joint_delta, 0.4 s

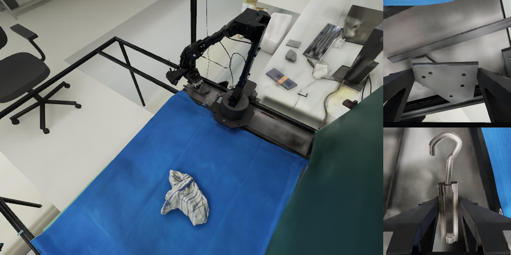R joints 92 -16 58 0 49 19, -195 -476 57, 2 -1 -100, 30 95 0, 16. L joints -88 -2 45 -13 53 -56, -249 497 54, 9 19 -98, -92 40 -1, 59. Camera 131 -87 761, -29 42 -86, 83 56 0

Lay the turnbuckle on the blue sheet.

R165529440500520240484 L772494480554539691487
